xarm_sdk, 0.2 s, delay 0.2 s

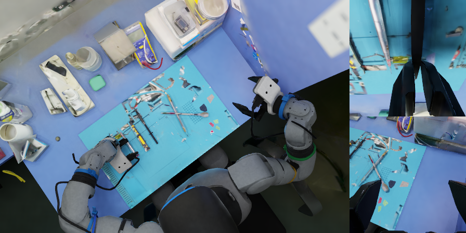R 158 -278 192, 73 32 -60, 36 -93 -5, 82. L 272 133 32, 13 0 -99, 2 100 0, 9. Camera 168 -44 984, 6 -4 -100, -59 -81 0
right.set_servo_cartesian([157.5, -277.8, 191.7, -175.2, -52.8, 17.5])
right.set_gripper_position(850)
left.set_servo_cartesian([271.8, 132.6, 32.3, 180.0, 7.3, 178.6])
left.set_gripper_position(93)

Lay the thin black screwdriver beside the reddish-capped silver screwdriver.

right.set_servo_cartesian([157.5, -277.8, 191.8, -175.3, -52.8, 17.6])
left.set_servo_cartesian([270.9, 134.4, 18.6, 179.9, 7.2, 178.4])
left.set_gripper_position(0)
